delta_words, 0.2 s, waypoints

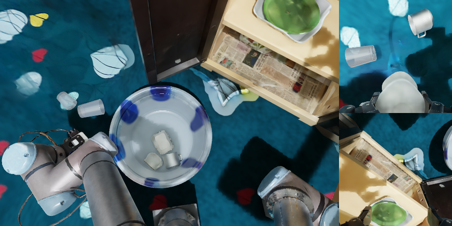R 463 479 237, -10 88 46, -99 -3 -17, 87. L -310 858 43, 17 98 4, -26 0 97, 67. Camera 1101, 0 97 25, 100 0 0

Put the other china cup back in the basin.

R open 1 L right 111 up 25 away 19 ccw 2 close 40
